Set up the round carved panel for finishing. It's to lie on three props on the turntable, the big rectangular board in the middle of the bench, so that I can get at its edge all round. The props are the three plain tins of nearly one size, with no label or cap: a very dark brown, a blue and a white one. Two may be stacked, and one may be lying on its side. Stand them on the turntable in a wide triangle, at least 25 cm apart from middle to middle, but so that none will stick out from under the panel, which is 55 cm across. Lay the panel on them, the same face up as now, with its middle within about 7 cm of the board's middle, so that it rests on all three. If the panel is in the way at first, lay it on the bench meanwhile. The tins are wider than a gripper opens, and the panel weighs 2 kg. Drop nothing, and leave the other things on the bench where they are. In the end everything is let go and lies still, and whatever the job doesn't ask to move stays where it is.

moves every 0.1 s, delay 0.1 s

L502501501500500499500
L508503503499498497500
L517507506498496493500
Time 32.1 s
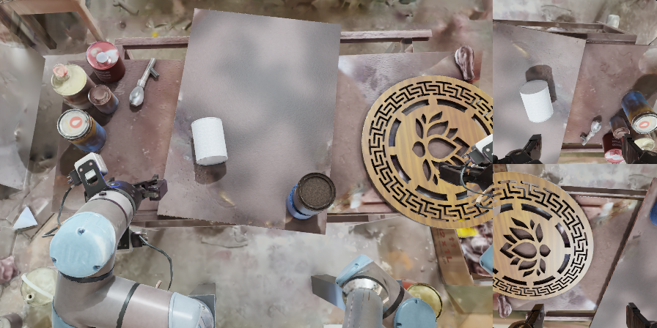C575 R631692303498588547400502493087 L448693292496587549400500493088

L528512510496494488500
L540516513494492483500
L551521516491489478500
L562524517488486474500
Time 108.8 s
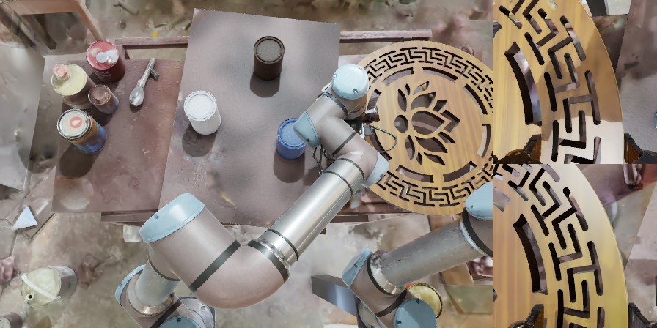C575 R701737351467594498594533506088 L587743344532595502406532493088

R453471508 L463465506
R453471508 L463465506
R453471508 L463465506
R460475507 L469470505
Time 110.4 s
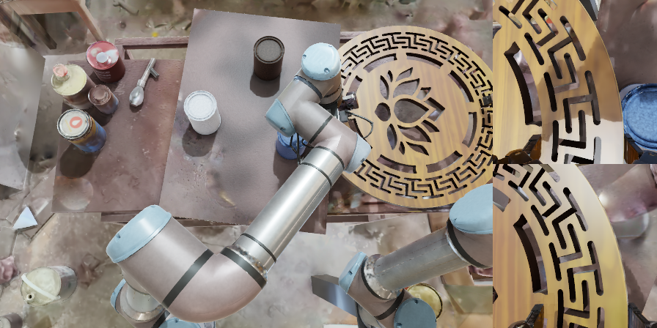C575 R685725354466594498594534506088 L571732347532595502406532493088

R476502504 L486495502
R475502505 L485496502
R473502505 L483496502
R472503505 L482497502
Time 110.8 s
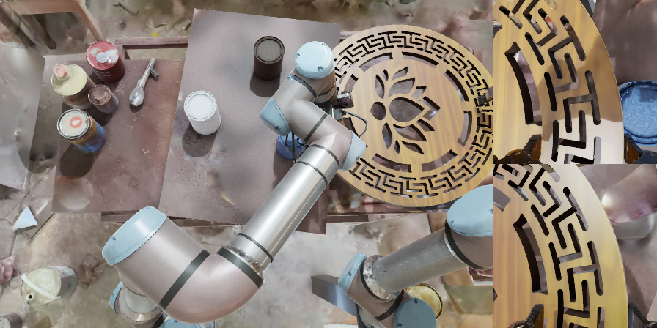C575 R681726355466594498594534506088 L567732348532595502406532493088

R471503505 L481497503
R470503505 L480497503
R470503506 L480497503
R476502505 L485496502
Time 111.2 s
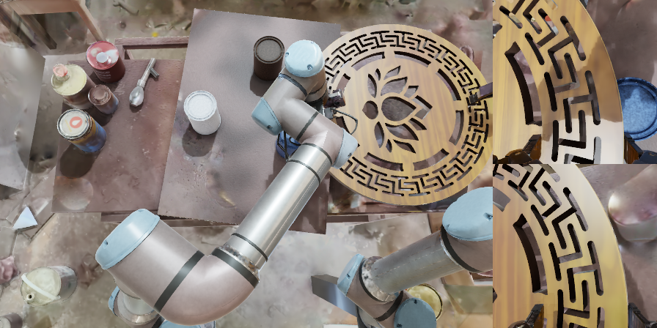C575 R675727356466594498594534506088 L561733349532595502406532493088

R476502505 L485496502
R475502505 L485496503
R473502505 L483496503
R472503505 L482496504
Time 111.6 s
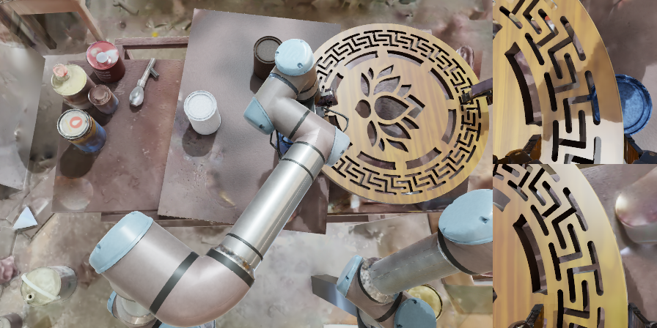C575 R671727357466594498594534506088 L557733350532595502406532493088

R471503505 L481497503
R476502504 L486496502
R475502504 L485497502
R475502504 L485496502
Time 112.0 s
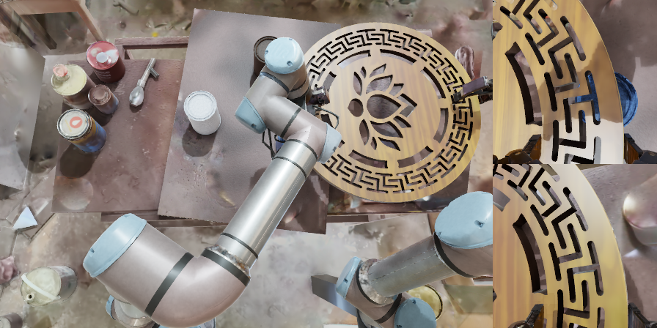C575 R665728358466594498594534506088 L551733351532595502406532493088

R473502505 L483497503
R471503505 L481497503
R470503505 L480497503
R475502504 L485496502
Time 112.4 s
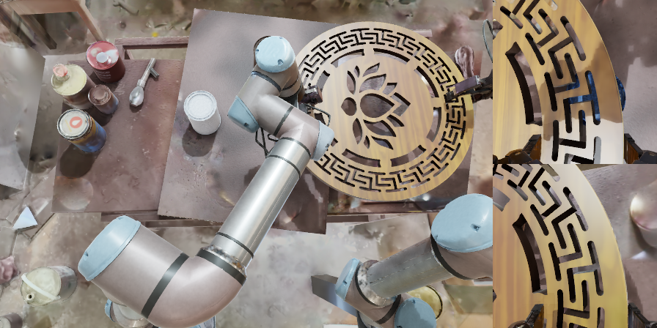C575 R660729359466594498594534506088 L546734352532595502406532493088

R475502504 L485496502
R475502504 L485497502
R473502505 L483497502
R472503505 L482497502
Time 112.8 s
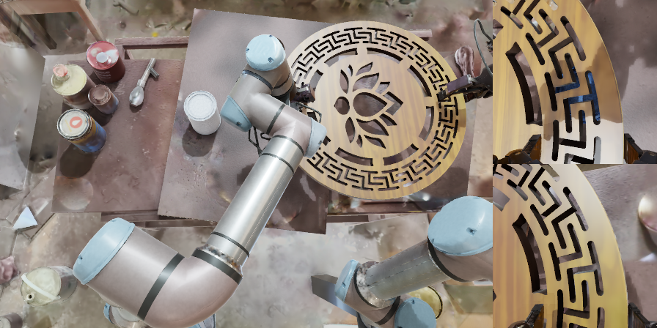C575 R656730360466594498594534506088 L541734353532595502406532493088

R470503505 L481497503
R476502504 L486497502
R475502504 L485497502
R475502504 L485497502
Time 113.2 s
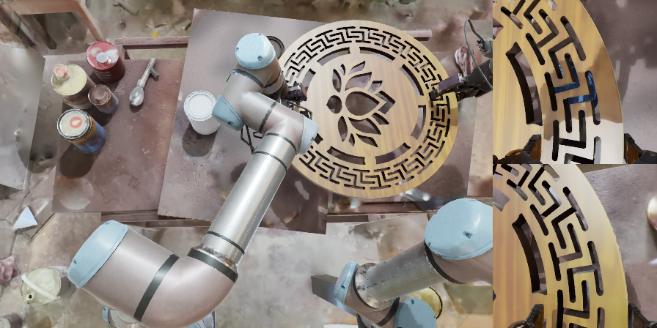C575 R651730361467594498594534506088 L537735354532595502406532493088

R473502505 L483497502
R471503505 L482497503
R470503505 L481497503
R475502504 L486497502
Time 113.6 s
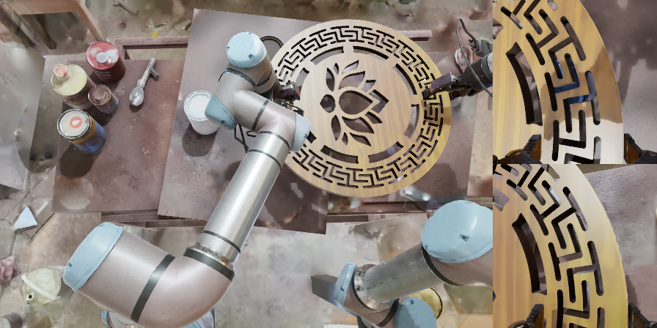C575 R646731362467594498594534506088 L531735355532595502406532493088

R475502504 L486497502
R475502504 L485497502
R473502504 L483497502
R471503505 L482497503
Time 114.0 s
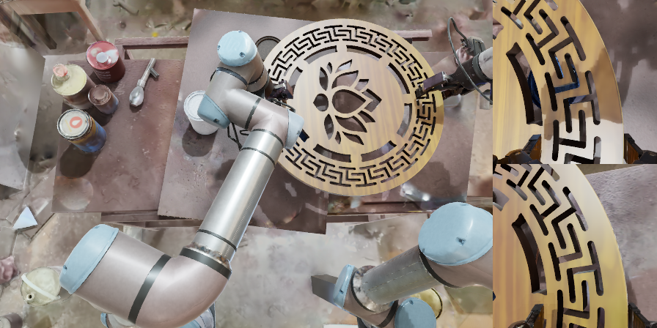C575 R642732363467594498594534506088 L527736356532595502406532493088

R470503505 L481497503
R475502504 L486497502
R475502504 L486497502
R475502504 L485497502
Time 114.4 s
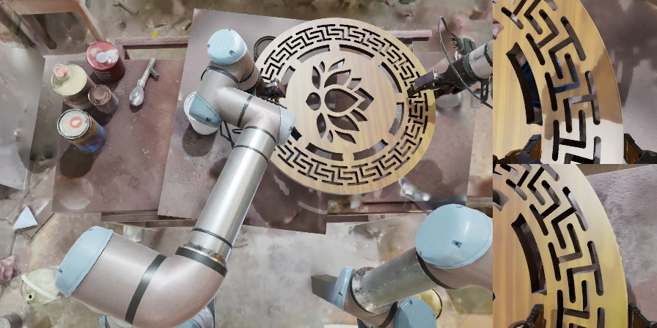C575 R636733364467594498594533506088 L522736357532595502406532493088

R473502504 L483497502
R471502504 L482498503
R470502504 L481498503
R475502504 L486497502
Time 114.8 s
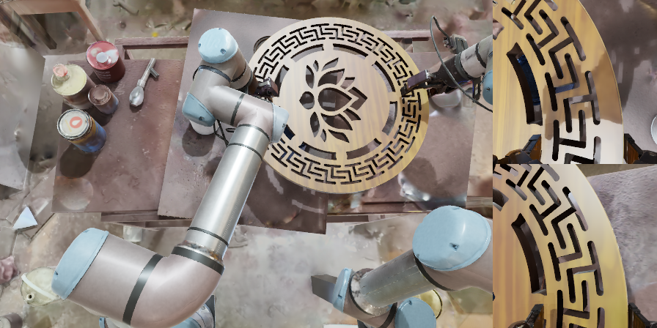C575 R632733365467594498594534506088 L518736357532595502406532493088

R475502504 L486498502
R475502504 L485498502
R473503504 L483499503
R471503504 L482499503
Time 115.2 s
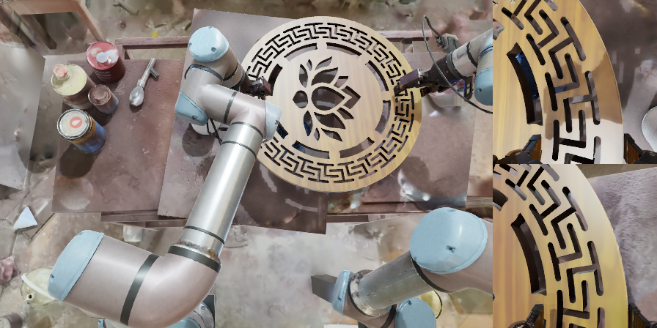C575 R626734366467594498594533506088 L512737358532595502406533493088

R470504504 L481499503
R475503504 L486499503
R475503504 L486499503
R475503504 L485499503
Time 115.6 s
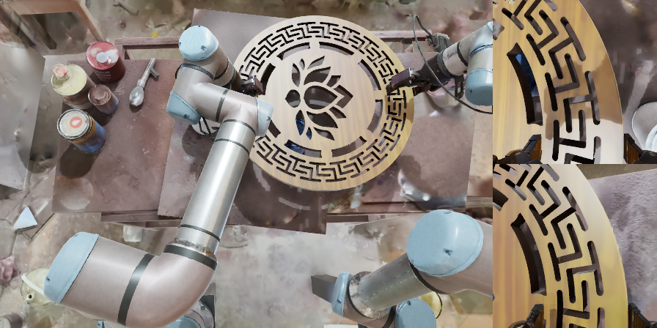C575 R622735367467594498594533506088 L508737359532595502406533493088

R473504504 L484498504
R471505504 L482499504
R470505505 L481499505
R475504504 L486498504
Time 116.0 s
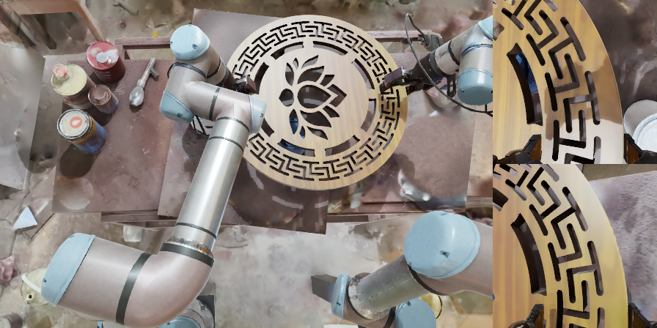C575 R616735368467594498594533506088 L502738360532595502406532493088

R475504504 L486498504
R475504504 L486498504
R473504504 L484498504
R471505504 L482498504
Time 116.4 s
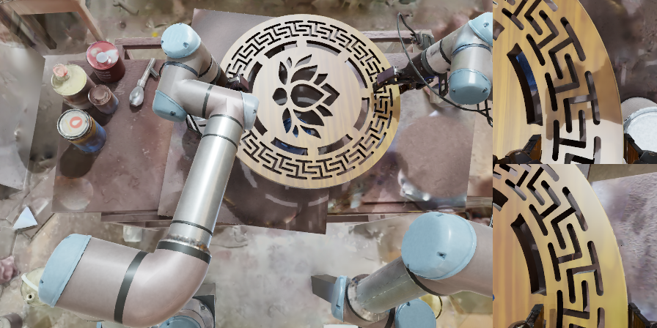C575 R612736369467594498594533506088 L497738361532595502406532493088

R470505504 L481498504
R475504503 L486498504
R475504503 L486498504
R475504504 L486498504
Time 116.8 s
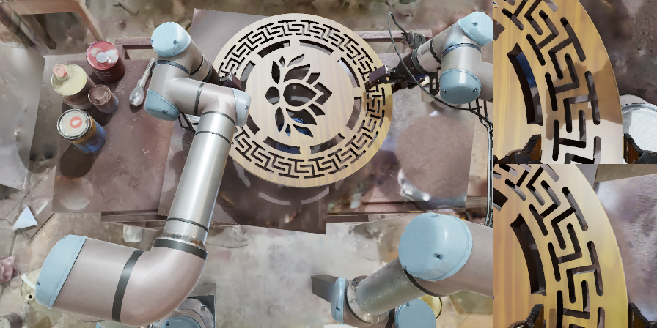C575 R607737369467594498594533506088 L493739362532595502406533493088

R473505504 L484499504
R471505504 L482499504
R470505505 L481499505
R475503504 L487498504
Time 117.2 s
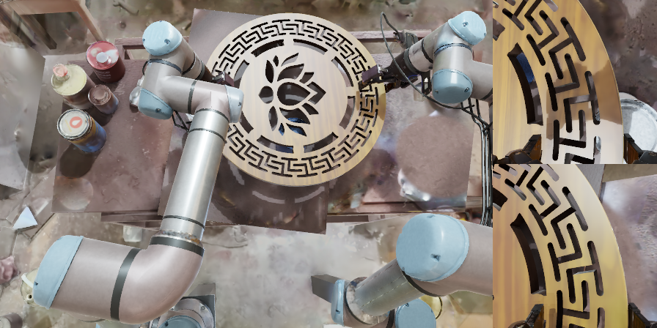C575 R602738370467594498594533506088 L488739363532595502406533493088

R475503504 L486498504
R475503504 L486498504
R473503505 L484498504
R471503505 L482499505
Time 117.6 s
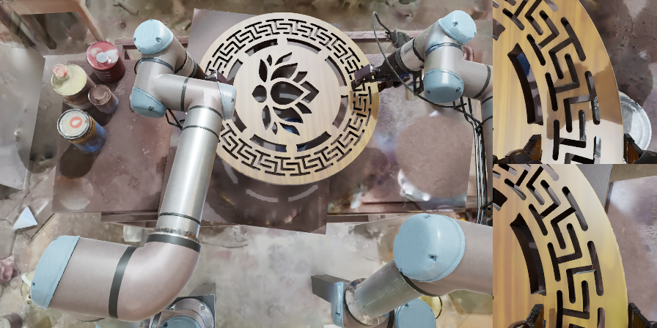C575 R598738371467594498594533506088 L483740364532595502406533493088

R470503505 L481499505
R475503504 L487498504
R475503504 L486498504
R475503504 L486498504
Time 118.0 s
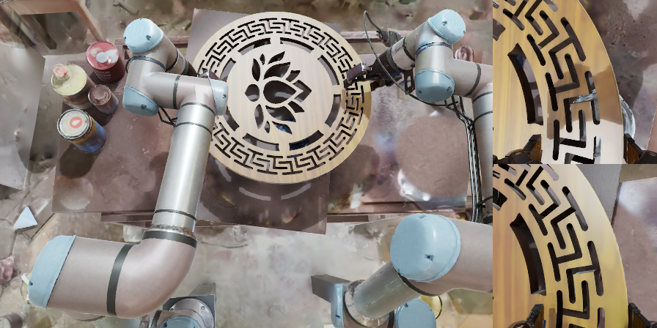C575 R592739372467594498594533506088 L478740365532595502406533493088

R473503504 L484499504
R471503505 L482499505
R470503505 L481499505
R475503504 L486498504
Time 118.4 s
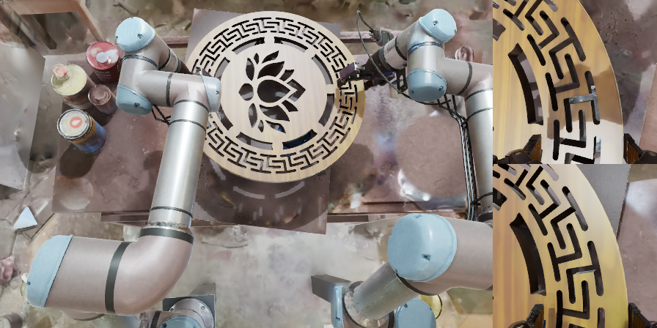C575 R587740373467594498594533506088 L473741366533595502406533493088

R475503504 L486499504
R475504504 L487499504
R475504504 L486500504
R474504504 L486500504
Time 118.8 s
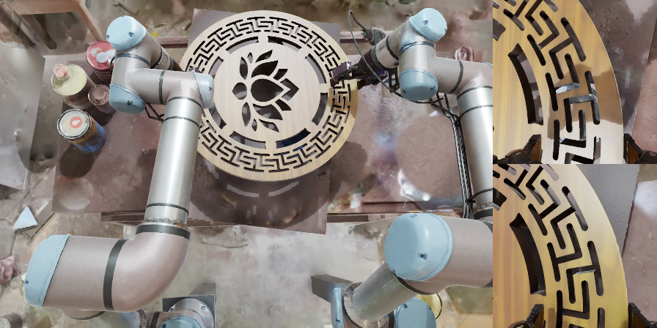C575 R583741374467594498594533506088 L469741367533595502406533493088

R476504504 L487500504
R478506503 L490502503
R481507503 L492504503
R484507502 L495504502
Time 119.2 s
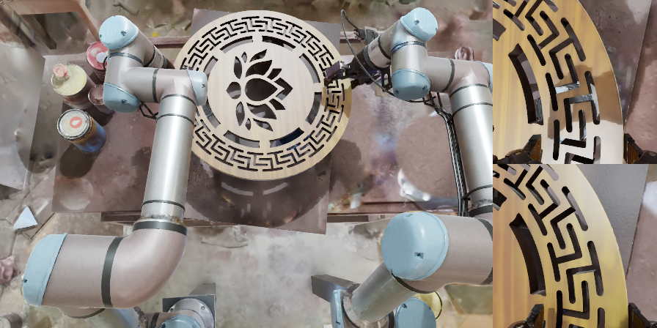C575 R579742375467594498594533506088 L465742367533595502406533493088

R486508502 L498505502
R488509501 L500505502
R490510500 L501506502
R491510500 L502507501
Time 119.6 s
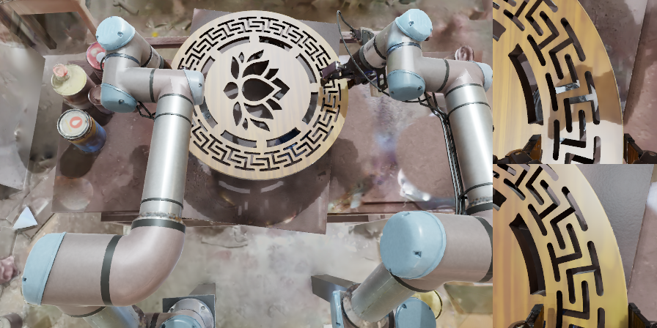C575 R577744376467594498594533506088 L463744368533595502406533493088

R492510499 L503507501
R492509499 L503507500
R493509499 L504506500
R493508500 L504506500
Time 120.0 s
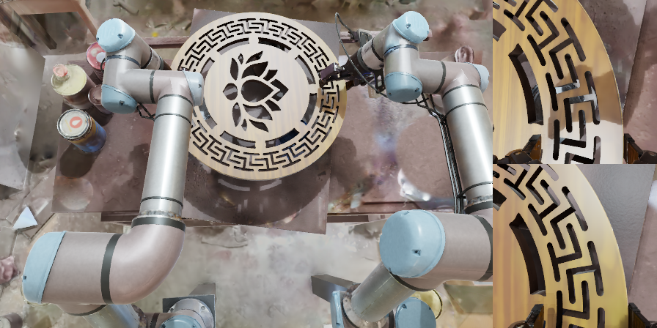C575 R577746376467594498594533506088 L462746368533595502406533493088

R493507500 L504504500
R493506500 L504503500
R493506500 L504503500
R494505499 L504503500
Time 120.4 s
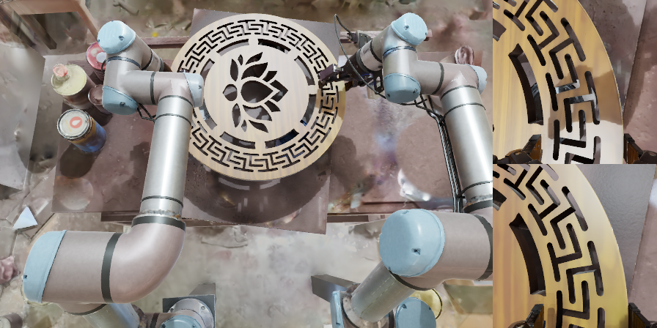C575 R576747376467594498594533506088 L462747368533595502406533493088

R494505499 L504502500
R494504499 L504502500
R494504499 L504502500
R494504500 L504502500
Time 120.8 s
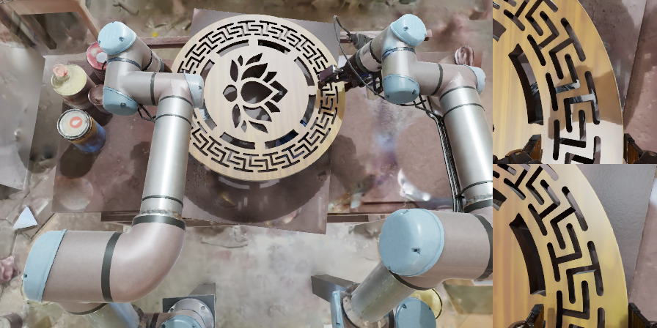C575 R576748376467594498594533506088 L462748368533594502406533493088

R494504500 L504502500
R495505500 L504502500
R495504500 L504501500
R495504500 L504501500
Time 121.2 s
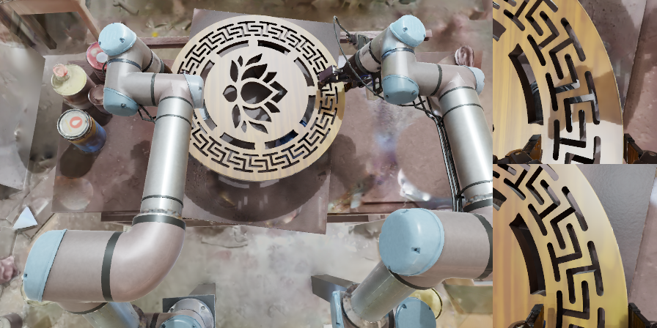C575 R576749376467594498594533506088 L462749368533594502406533493088

R495504500 L503501500
R495505500 L503502500
R495505499 L503502500
R495504499 L503501500
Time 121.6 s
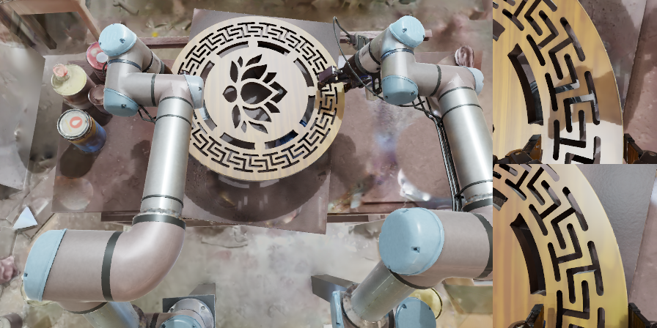C575 R576750376467594498594533506088 L462750368533594502406533493088

R496504499 L503501500
R496504498 L503501499
R496503498 L503500499
R496503498 L503500499
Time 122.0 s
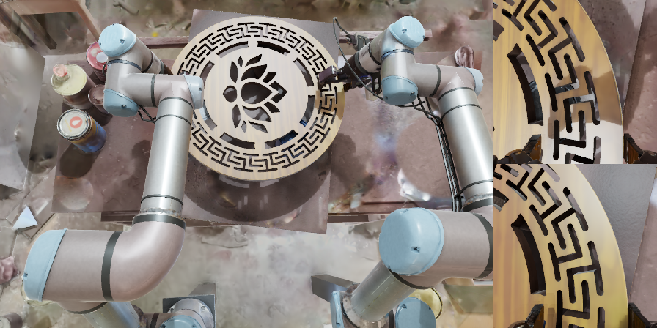C575 R576750376466594499594534506088 L462750368533594502406533493088

R496503498 L503500499
R496503498 L503500499
R496503498 L503500499
R496503498 L503500499
R496504498 L503500499
R497505498 L502501499
R500505498 L499501499
R504504498 L495500498
R507500499 L492496498
R511495499 L488492498
R513486500 L486484498
R513478501 L486476499
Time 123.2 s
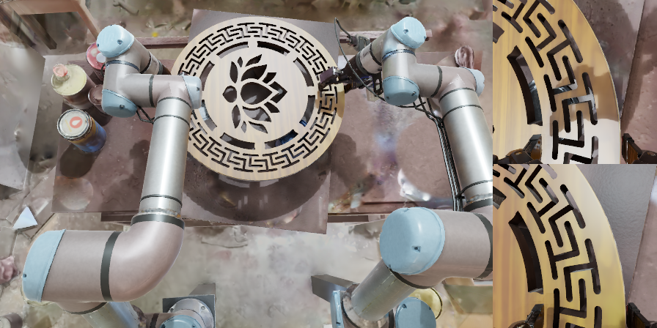C575 R577750375466594498594534506087 L461750368534594502406534493087

R511463502 L489462499
R509452501 L491450499
R507443501 L493441499
R506437501 L493435499
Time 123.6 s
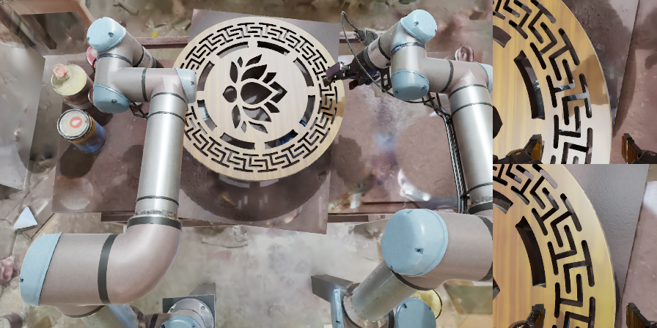C575 R580743376466594498594534506087 L458742368534594502406534493087

R504451501 L495448499
R503465500 L496463499
R502480500 L497478498
R502490500 L498487499
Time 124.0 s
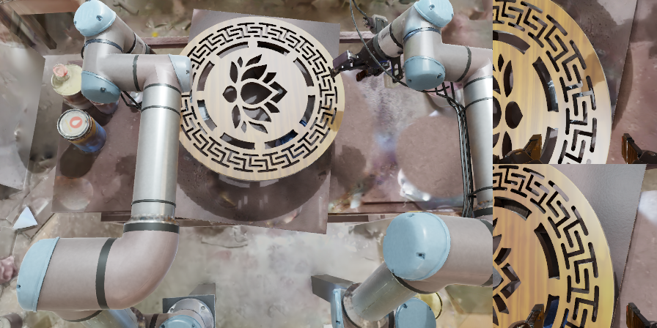C575 R581730376466594498594534506087 L457730368534594502406534493087

R501495500 L499494499
R501498501 L499498499
hold
L500503500
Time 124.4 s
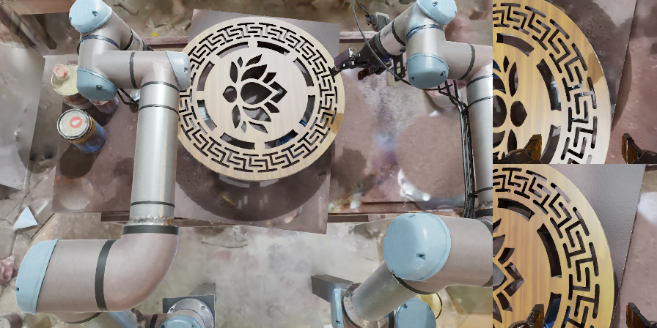C575 R581728376466594498594534506087 L457727367534594502406534493087

L500504500
L501505500
L501504500
L501503500
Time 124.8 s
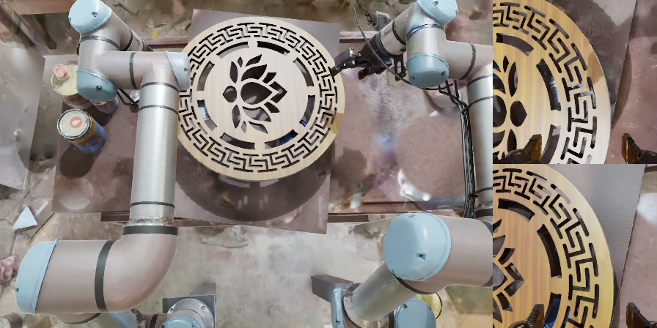C575 R581728376466594498594534506087 L457727367534594502406534493087

hold
hold
hold
hold
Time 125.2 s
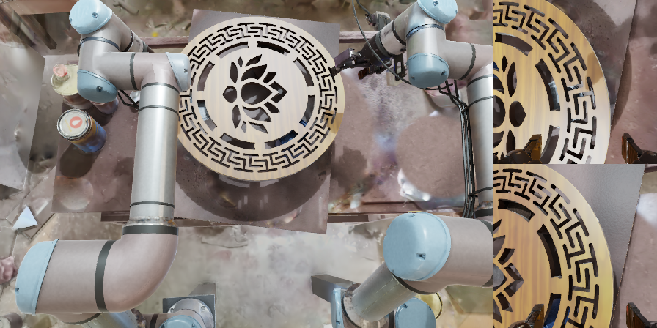C575 R581728376466594498594534506087 L457728367534594502406534493087

hold
hold
hold
hold
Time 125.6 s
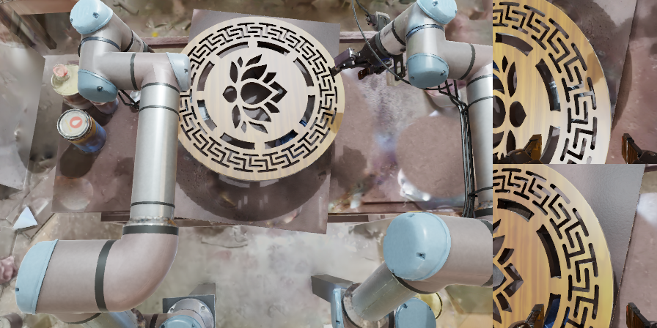C575 R581729376466594498594534506087 L457728367534594502406534493087

hold
hold
hold
hold
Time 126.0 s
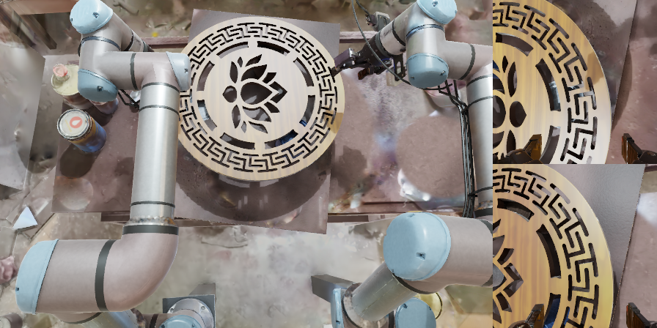C575 R581729376466594498594534506087 L457728367534594502406534493087

hold
hold
hold
hold
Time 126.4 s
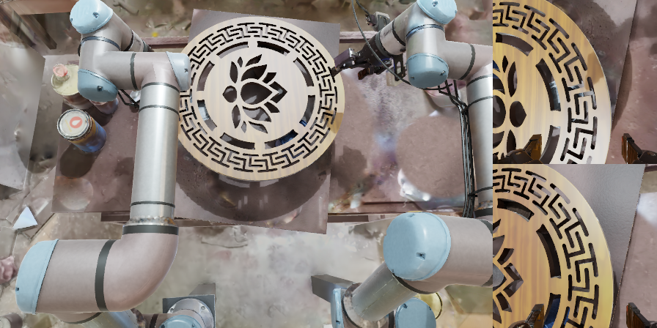C575 R581729376466594498594534506087 L457728367534594502406534493087

done
